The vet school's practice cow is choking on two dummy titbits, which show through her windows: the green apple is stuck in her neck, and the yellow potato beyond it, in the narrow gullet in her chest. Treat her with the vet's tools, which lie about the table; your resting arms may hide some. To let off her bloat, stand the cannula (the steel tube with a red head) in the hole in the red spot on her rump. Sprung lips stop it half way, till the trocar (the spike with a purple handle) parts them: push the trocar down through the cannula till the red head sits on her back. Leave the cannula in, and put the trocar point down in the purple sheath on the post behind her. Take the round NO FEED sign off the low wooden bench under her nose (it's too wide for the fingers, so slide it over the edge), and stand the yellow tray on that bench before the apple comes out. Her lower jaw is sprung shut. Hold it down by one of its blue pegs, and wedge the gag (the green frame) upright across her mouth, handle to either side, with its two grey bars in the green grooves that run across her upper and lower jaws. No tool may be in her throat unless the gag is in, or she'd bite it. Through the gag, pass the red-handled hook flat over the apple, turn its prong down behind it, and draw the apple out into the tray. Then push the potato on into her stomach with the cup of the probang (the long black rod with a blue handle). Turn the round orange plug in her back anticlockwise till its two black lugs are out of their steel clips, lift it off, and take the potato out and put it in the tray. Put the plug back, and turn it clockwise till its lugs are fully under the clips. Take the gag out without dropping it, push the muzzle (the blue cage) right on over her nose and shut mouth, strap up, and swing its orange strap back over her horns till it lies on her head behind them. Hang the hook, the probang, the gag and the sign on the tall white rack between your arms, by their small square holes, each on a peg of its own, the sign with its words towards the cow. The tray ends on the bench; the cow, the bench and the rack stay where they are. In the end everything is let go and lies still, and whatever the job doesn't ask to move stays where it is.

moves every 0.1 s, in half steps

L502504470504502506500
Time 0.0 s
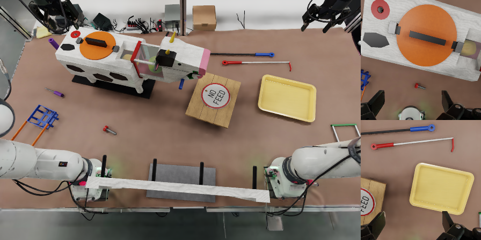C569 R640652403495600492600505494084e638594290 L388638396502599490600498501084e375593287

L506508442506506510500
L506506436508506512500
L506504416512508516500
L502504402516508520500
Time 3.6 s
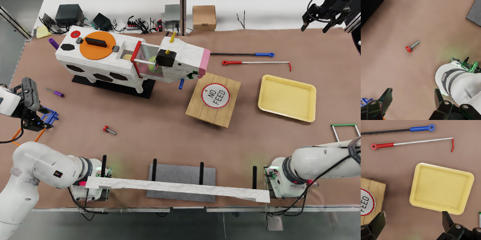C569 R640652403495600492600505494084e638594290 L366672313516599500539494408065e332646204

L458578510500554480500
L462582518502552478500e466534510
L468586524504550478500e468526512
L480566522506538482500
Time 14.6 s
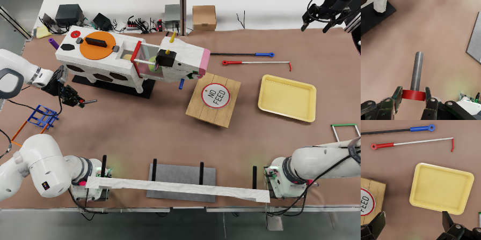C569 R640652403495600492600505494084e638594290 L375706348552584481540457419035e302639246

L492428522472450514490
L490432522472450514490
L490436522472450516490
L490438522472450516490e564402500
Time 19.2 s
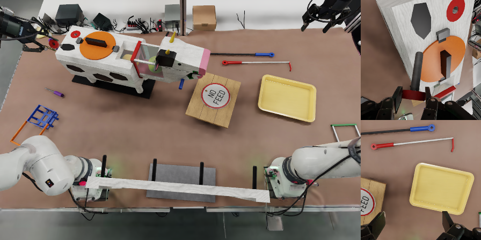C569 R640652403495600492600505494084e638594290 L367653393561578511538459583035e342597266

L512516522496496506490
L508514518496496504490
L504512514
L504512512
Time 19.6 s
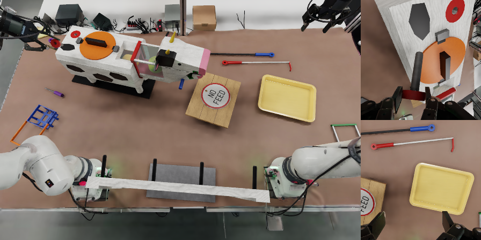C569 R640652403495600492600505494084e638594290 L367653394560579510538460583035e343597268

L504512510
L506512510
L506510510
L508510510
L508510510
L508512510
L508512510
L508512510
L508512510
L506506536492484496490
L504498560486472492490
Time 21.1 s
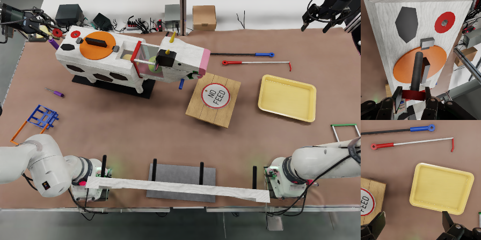C569 R640652403495600492600505494084e638594290 L368650408570569517509467594035e353595281

L486500566482470494490
L482504566482472498490
L482506572482470494490
L474512576478466486490
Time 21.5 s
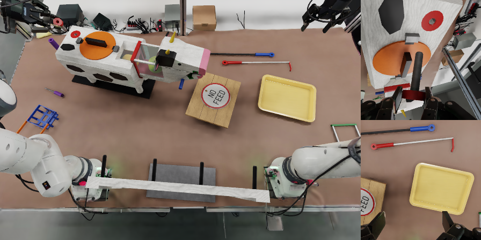C569 R640652403495600492600505494084e638594290 L370646419573564523492474596035e371595295

L462522578474462482490
L462518574472460476490
L464508568474460472490
L470504546480472478490
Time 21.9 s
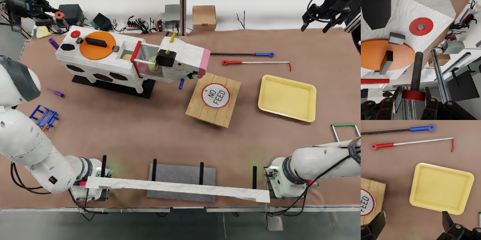C569 R640652403495600492600505494084e638594290 L367647430576558530472487595035e377601308

L472508538484474480490
L474512536486476480490
L474516534486478480490
L474526526488484486490
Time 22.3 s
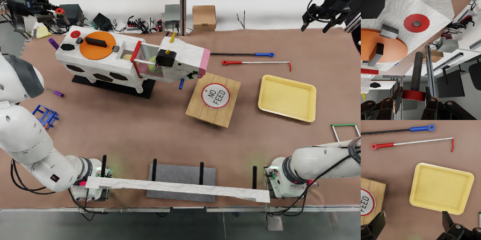C569 R640652403495600492600505494084e638594290 L367647435578552535461496592035e377603311

L474532516492488492490
L476532508494492496490
L480530504496494498490
L480528502496494496490
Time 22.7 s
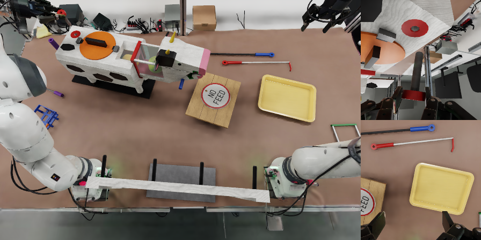C569 R640652403495600492600505494084e638594290 L366650437578552535460498592035e378604313

L480530502496494496490
L478528502498494496490
L478526500498494496490
L478520500498494496490
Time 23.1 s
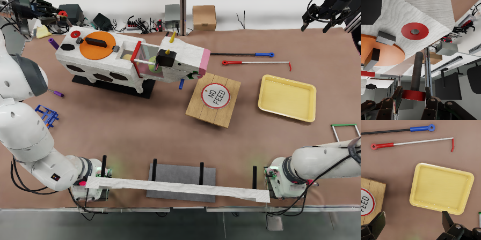C569 R640652403495600492600505494084e638594290 L366652437578552535460499591035e378604314

L478516500500494496490
L478514500500494496490
L478514500500494496490
L478516500500494496490
L478516500500494496490
L478516500500494496490
L478516500500494496490
L478516500500494496490
L482512498
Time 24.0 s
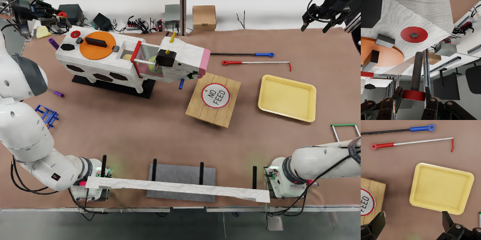C569 R640652403495600492600505494084e638594290 L365654437578552536458500591035e377605314

L488508498
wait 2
L504496500
L502496500
L502496498
L502496498
L502496498
L502496498
L502496498
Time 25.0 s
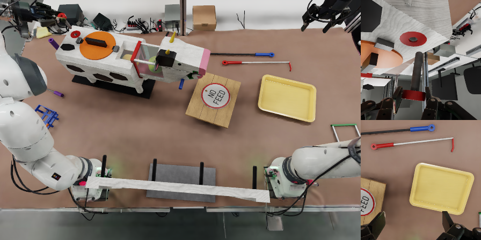C569 R640652403495600492600505494084e638594290 L364655437578551537457501590035e377605315

L502496498
L502494498
L502494496
L502494496
L504502496494496496490
L506510496488492492490
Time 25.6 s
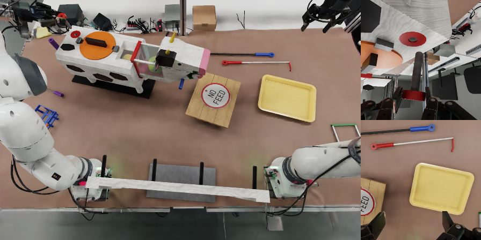C569 R640652403495600492600505494084e638594290 L364655437578551537457501590035e377605315

L508516496484490490490
L508518498480488488490
L506518500484490490490
L504518500488492494490
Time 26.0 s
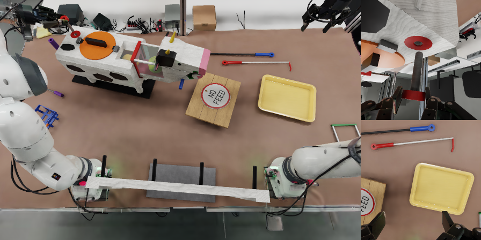C569 R640652403495600492600505494084e638594290 L365658437578550536454508588035e377605315

L500516500492494496490
L500516502494494498490
L500516502494496498490
L500514502496496498490
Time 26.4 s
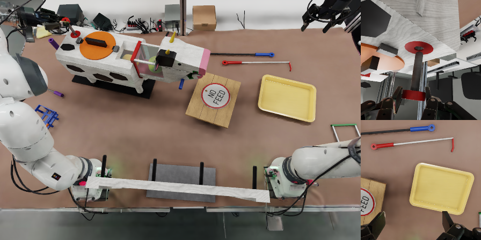C569 R640652403495600492600505494084e638594290 L365660437578550537453510588035e377605315

L500510502
L498506502
L498504502
hold
L500506502
L500510502
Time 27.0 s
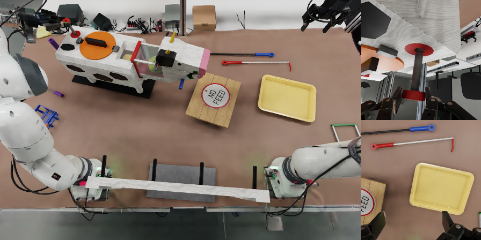C569 R640652403495600492600505494084e638594290 L365661437578550537452510587035e377605315

L500512502
L500514502
L500520502
L500524502
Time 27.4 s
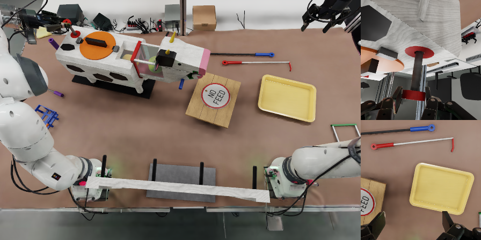C569 R640652403495600492600505494084e638594290 L365662436578550537452511587035e377605315

L498526502
L498526502
L498528502
L498528502
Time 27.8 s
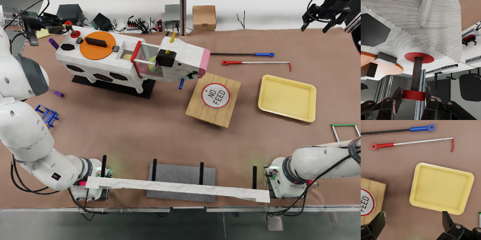C569 R640652403495600492600505494084e638594290 L365665436578550538451512586035e378605315

L498524502
L498518502
L498512502
L498508502
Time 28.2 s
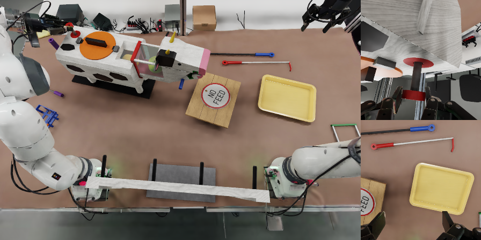C569 R640652403495600492600505494084e638594290 L365667437578550538451512586035e378606316

L498506502
L498504502
hold
hold
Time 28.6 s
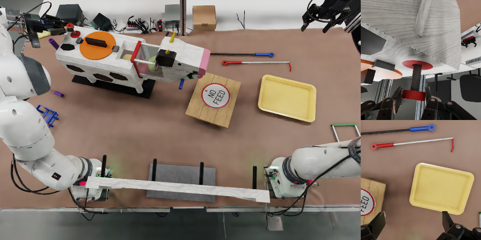C569 R640652403495600492600505494084e638594290 L365668437578550537451511587035e378606317

hold
hold
L500498500498500500532
L500498500498500500532
L500498500498500500533
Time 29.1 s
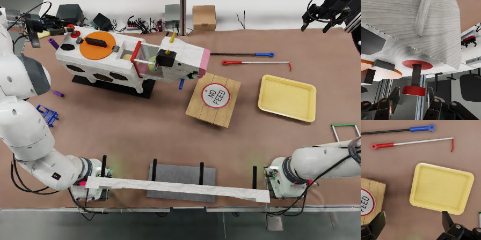C569 R640652403495600492600505494084e638594290 L365668437578550537451511587049e378606317

L500498500498500500524
L500500500498500500512
hold
hold
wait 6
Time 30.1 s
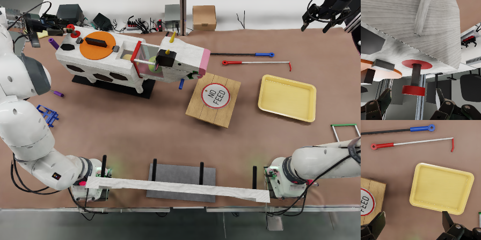C569 R640652403495600492600505494084e638594290 L365668437578550537452511587068e378606317

L478480488
L456462478
L434452466498500504500
L418448458498500506500
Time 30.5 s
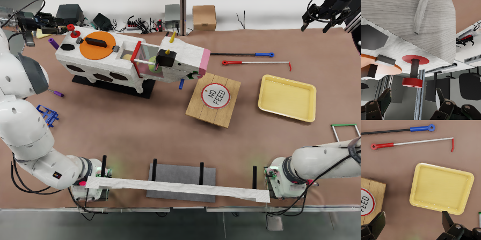C569 R640652403495600492600505494084e638594290 L359664436578549538451512586068e376606317

L424456454496500508500
L426486450494500516500
L430516448490500524500
L432534448490502530500
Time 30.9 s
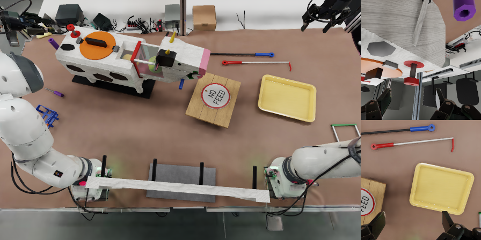C569 R640652403495600492600505494084e638594290 L347662430574556537449511585068e373606317

L436550450490504536500
L436562452492506542500
L446562458494508540500
L454570458494512544500
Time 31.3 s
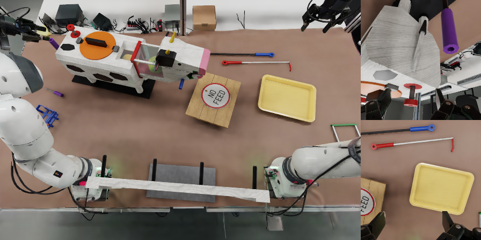C569 R640652403495600492600505494084e638594290 L337669425565569533449507585068e373606316

L458582456492516548500
L470568462494514538500
L470572460494518540500
L464578456494520546500
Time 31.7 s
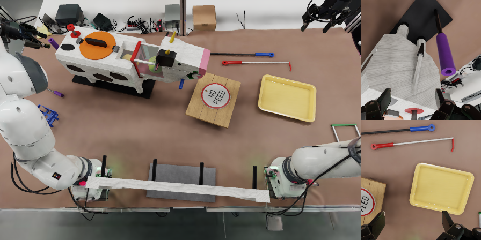C569 R640652403495600492600505494084e638594290 L333679421553581526453502588068e377606317

L454588450492524552500
L454590448490526554500
L452590446490530554500
L450590444490530554500
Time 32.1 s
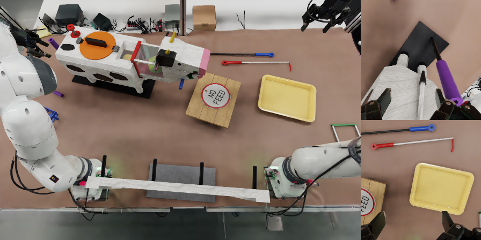C569 R640652403495600492600505494084e638594290 L327691417534592518463496593068e383607317

L444588442488532554500
L442586440488532552500
L456562450490526540500e540504492
L454560448490526538490
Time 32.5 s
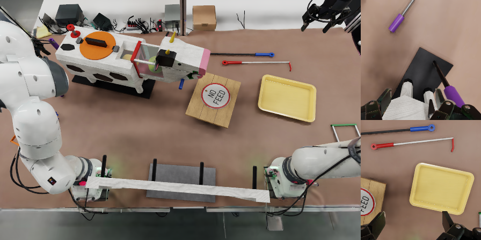C569 R640652403495600492600505494084e638594290 L320702412515598510474494596067e390610319

L450560444490530540490
L458546450492526534491
L456554444490528536500
L452558440490532538500
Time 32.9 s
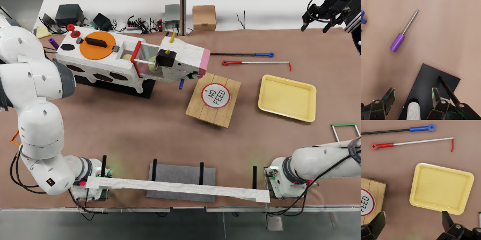C569 R640652403495600492600505494084e638594290 L314710408501600507485494599058e394612320

L458548446490530534500
L458554440490532534500
L458558436490536538500
L466546444490532532500
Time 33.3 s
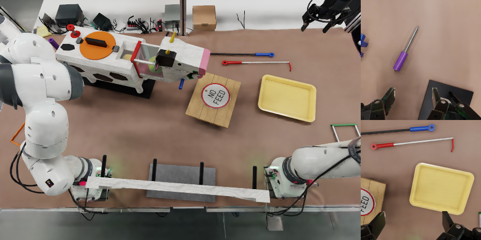C569 R640652403495600492600505494084e638594290 L308718403486599505498495600058e399615321

L472554438490538532500
L476560436492544532500
L484562434494552532500
L496564430496556530500
